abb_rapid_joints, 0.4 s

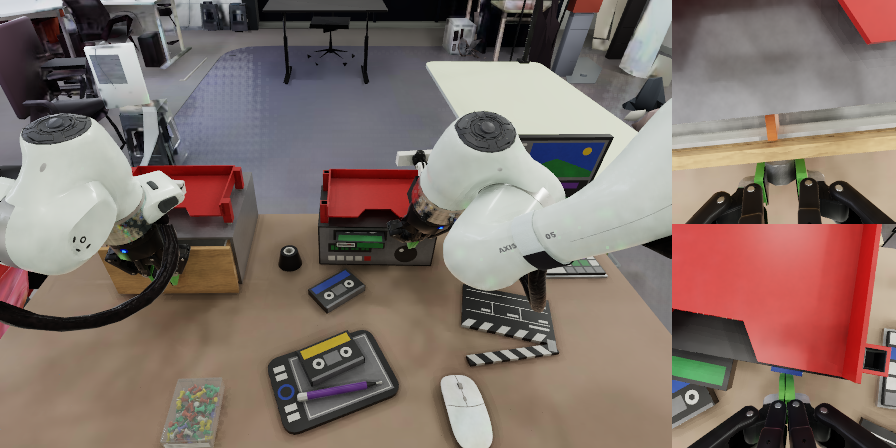R joints -1 8 25 -129 -29 161 42, 576 -143 88, 45 7 -89, 16 -99 0, 0. L joints -5 -11 -6 -147 4 152 -14, 494 316 79, 26 0 -97, 0 -100 0, 25. Camera -9 15 598, 78 -1 -62, -1 -100 0
T_ROB_R: MoveAbsJ [-0.8,7.6,25.5,-129.5,-29.2,160.7,42.1], vmax, fine, tool0;
T_ROB_R: g_MoveTo 0.0;
T_ROB_L: MoveAbsJ [-5.4,-11.0,-5.9,-147.1,3.9,151.7,-14.1], vmax, fine, tool0;
T_ROB_L: g_MoveTo 25.5;

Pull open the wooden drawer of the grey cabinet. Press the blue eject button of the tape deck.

T_ROB_R: MoveAbsJ [3.2,3.4,27.6,-131.7,-28.5,154.1,57.3], vmax, fine, tool0;
T_ROB_R: g_MoveTo 43.6;
T_ROB_L: MoveAbsJ [-7.5,-25.7,-6.4,-160.9,1.8,150.8,-14.8], vmax, fine, tool0;
T_ROB_L: g_MoveTo 0.2;
